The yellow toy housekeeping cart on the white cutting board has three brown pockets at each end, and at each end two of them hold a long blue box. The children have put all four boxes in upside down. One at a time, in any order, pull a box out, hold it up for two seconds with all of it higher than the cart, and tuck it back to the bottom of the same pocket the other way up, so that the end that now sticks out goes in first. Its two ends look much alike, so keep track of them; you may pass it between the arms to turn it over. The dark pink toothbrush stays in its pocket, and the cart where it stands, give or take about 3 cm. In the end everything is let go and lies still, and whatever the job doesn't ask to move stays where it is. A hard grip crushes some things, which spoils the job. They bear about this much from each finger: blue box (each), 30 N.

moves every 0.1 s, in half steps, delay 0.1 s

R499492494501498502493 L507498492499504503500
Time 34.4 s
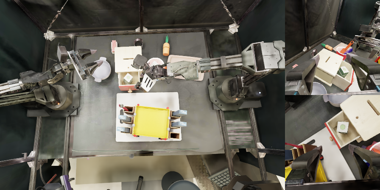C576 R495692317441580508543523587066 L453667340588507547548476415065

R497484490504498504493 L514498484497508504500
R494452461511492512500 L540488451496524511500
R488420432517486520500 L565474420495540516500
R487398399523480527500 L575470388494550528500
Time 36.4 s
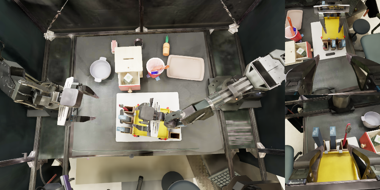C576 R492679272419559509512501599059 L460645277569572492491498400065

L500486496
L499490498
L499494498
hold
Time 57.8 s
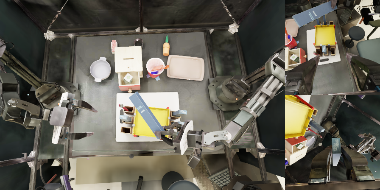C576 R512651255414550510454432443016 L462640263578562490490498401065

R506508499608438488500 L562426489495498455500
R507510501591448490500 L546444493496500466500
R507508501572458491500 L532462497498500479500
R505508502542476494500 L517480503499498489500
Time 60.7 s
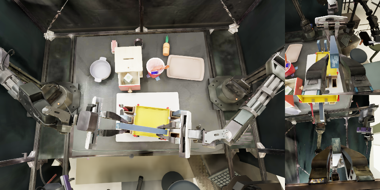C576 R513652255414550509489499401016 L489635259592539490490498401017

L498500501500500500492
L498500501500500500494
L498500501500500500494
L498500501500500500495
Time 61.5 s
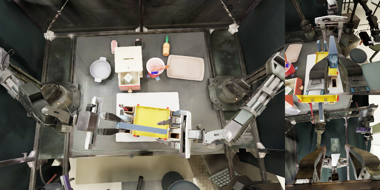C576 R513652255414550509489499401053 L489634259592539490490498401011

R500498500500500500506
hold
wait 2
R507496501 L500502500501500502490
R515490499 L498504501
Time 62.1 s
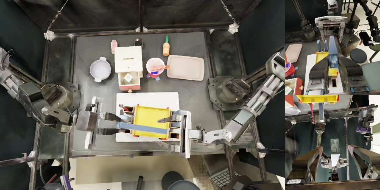C576 R514652255414550509489499401064 L488634259592539490490498401011

R531478495 L491512500502500517490
R548474493496502502500 L484520499504502529490
R552474496472516503500 L478528500505500545490
R548478498451528505500 L476536501505500554490
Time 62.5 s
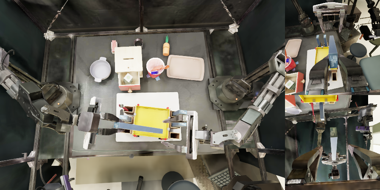C576 R521648254414550509486493401064 L486638259584553490489499401011

R555488508424546500500 L471538501503498559490
R566494516405558499500 L469538500504498561490
R586498519396568494500 L468538498504500561490
R601500523395570493500 L469536500504500561490
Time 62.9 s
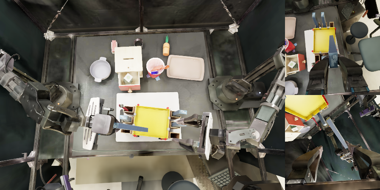C576 R530645256416554509459449424064 L481645260563578493490499401011

R608500524398574489500 L469540500503500559490
R610500523398576489500 L471544501504500556490
R607502524402580489500 L479542499502502539490
R601502523405584490500 L487538497500502527490
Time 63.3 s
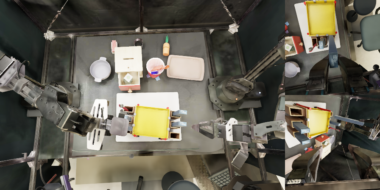C576 R549644260424564508436424497064 L475654260532595496490499400011

R575504516407586493500 L498532496499502512490
R550504510410588499500 L503530496
R522504504411588502500 L501524497
R508504498411588507500 L502516499
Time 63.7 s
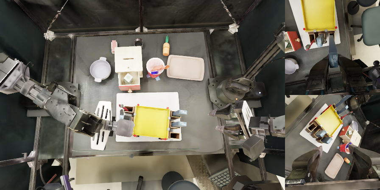C576 R562644264430571508454447571064 L475659260525597497490499401011

R500502496419584508500 L500508500
R498504496425576507500
R498504496451552505500
R496502496472530503500
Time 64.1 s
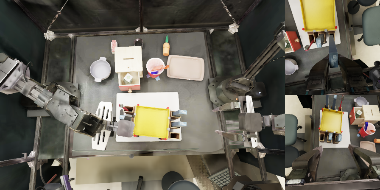C576 R563644264431572507501492600064 L475660260525597497490499401011

R496506497489514501500
R496506497496506502500
R495504498
R494506496
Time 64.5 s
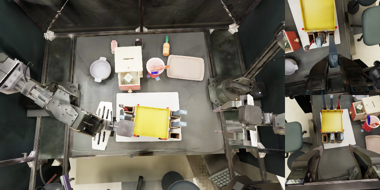C576 R564643264431572506510501600064 L475661260524597496490499401011

R496506496
R496506496
R495506498
R496506497
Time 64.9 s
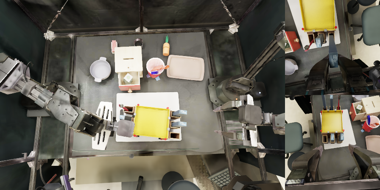C576 R563644264430571506510501599064 L475661260524597496489499401011

R499504498
hold
hold
hold
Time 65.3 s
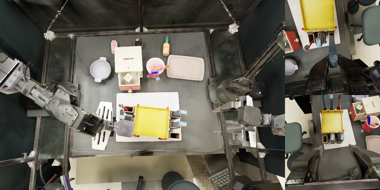C576 R563644264430571507511501599064 L475661260524597496489499401011

L503498496
L505498493501500502490
L505506493
L506514495
L508534494
L508558494
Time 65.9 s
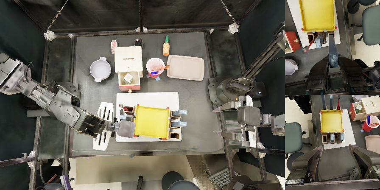C576 R563644264430571507511500599064 L475662259524597496489499401011

L509572495
L510576497
L511578499
L511578499
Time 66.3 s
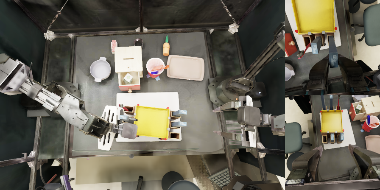C576 R563644264430571507511500599064 L477674259524597496488499401011

L511574499
L509570500
L506550499
L504532500
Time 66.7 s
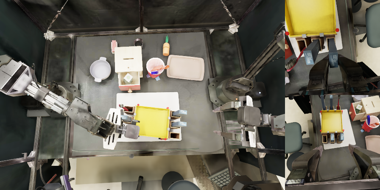C576 R563644264430571507511500599064 L478686258524597496488499401011

L503516501
L503510501
L501506502
L501504502
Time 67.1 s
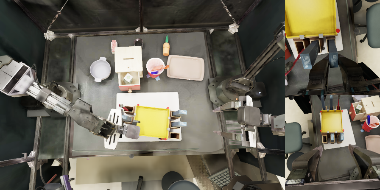C576 R563644264430571507511500599064 L478688258524597496488499401011

L503502501
hold
hold
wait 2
L500498496500500500540
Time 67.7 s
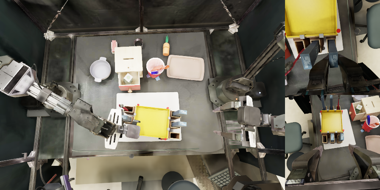C576 R563644264430571507511500599064 L478689259524597496489499401011

L500496491500500500540
L495474487500500500539
L493448481500502500519
L498430483500502496506
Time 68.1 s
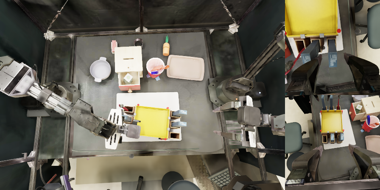C576 R563644264430571507511500599064 L478687258523597497491499400056

L504422489498502492500
L544444502496502479500
L581462510494504465500
L623484521492502453500
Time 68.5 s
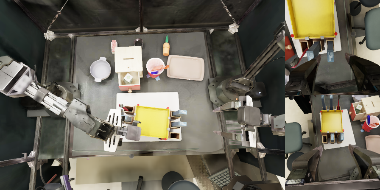C576 R563644264430571507511500599064 L482678257529596497490499400059

L644498528493502447500
L649506528493502445500
L648512526493502447500
L645512525493502447500
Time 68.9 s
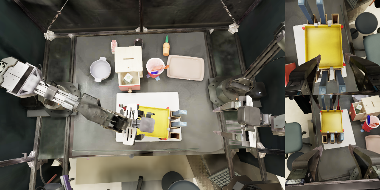C576 R563644264430571507511500599064 L508678262558581492490497401059

L641510527493502447500
L608506519495502460500
L579500514498502470500
L542490503500504482500
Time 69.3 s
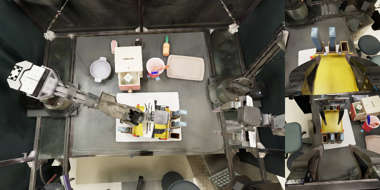C576 R563644264430571507511500599064 L530682267577563491490497401059

L521484496499504489500
L507482496499502494500
L504482496
L504484498
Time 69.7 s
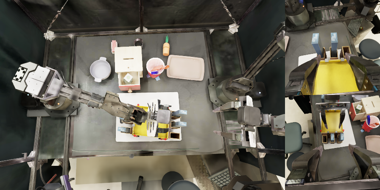C576 R563644264430571507511500599064 L533682268580559490489498401059

L503484496
L501486497
L501490497
L500490496
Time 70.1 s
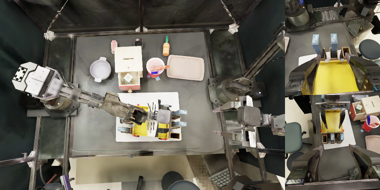C576 R563644264430571507511500599064 L534681267580559489489498401059

L499490498
L499492498
L500492500
L500492500
L500494500
hold
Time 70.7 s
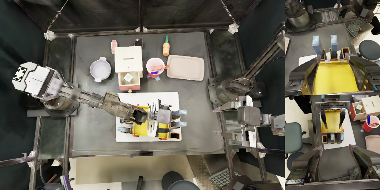C576 R563644264430571507511500599064 L534680267581558489489498401059

hold
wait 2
L507506496500500500494
L514508493500498500494
L533524490501498502489
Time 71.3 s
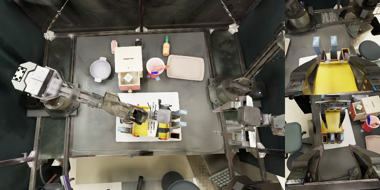C576 R563644264430571507511500599064 L535679267581557489489497401056

L549548486502500504489
L553554485502500504489
L551556490502500504489
L535542494502500504489
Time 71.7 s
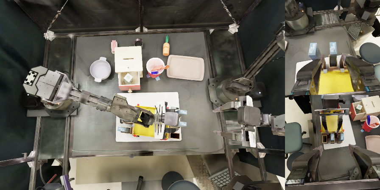C576 R563644264430571507511500599064 L542683265582557490490497401040

L520530499501500502489
L509520504501500502489
L505518506501500502489
L503518505502500504489
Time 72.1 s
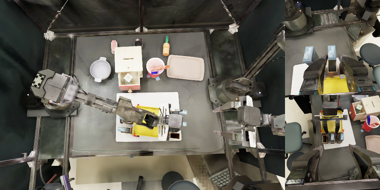C576 R563644264430571507511500599064 L545686264582557490489497401023

L502516504501500502489
L502516504501500502491
L502516504501500502492
L502504504502500504495
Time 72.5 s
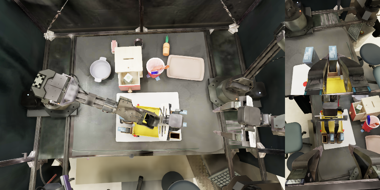C576 R563644264430571507511500599064 L546686264582557489489497401014

L502488504501500502495
L505440502501500502504
L512396501
L515358499
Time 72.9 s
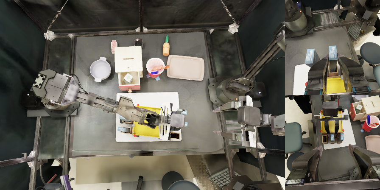C576 R563644264430571507511500599064 L547682264580559490489498401014

L515338499
L504354500
L494386501
L453434508504504496500
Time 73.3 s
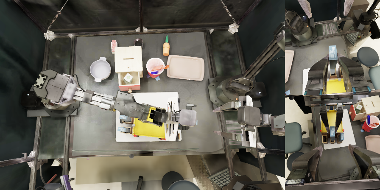C576 R563644264430571507511500599064 L549657264581558490489498401014

L416470511513510491500
L375478514542530485500
L353482512569548481500
L347492508590562479500
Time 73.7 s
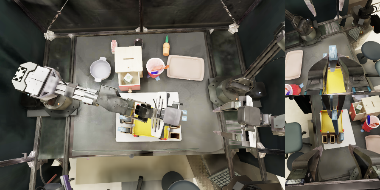C576 R563644264430571507511500599064 L531653269583556491475522406014

L349498507601568478500
L382502506606568480500
L414506503608568483500
R498498501 L453510499608566488500
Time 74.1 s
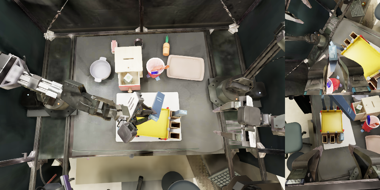C576 R563644264430571507511500599064 L511652270585551491452572449014

L478510496608564488500
R489488501501502506500 L490510494606564489500
R479476502503502514500 L494508492606564489500
R456454502503502528500 L494506492606562489500
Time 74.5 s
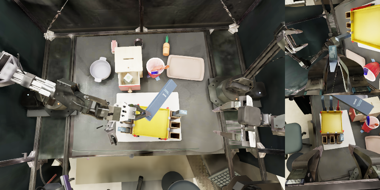C576 R562644264429570508511500599064 L508652271586550492454583531014

R443434502502500539500 L495508494605562490500
R435424504503502546500 L495508494605562490500
R433422505503504546500 L495510494605562490500
R449442506502504535500 L496510496586552492500
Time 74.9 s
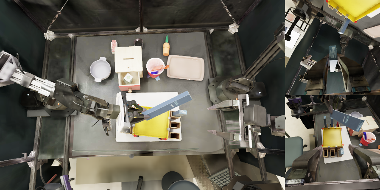C576 R553634265415552510511500599064 L507652270587549492486540591014

R466460504500502522500 L496510497569540494500
R483478502499502512500 L496510502539522498500
R492490502 L497512499516510501500
R495494503 L497510499
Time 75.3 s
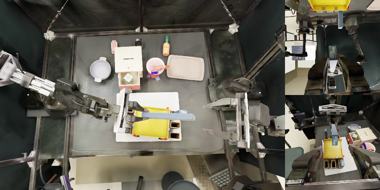C576 R548628265409541511512500599064 L507652270587549491509502600014

R496496502 L496510502
R496496502 L496510502
R496496502 L496510502
R496496502 L497508499
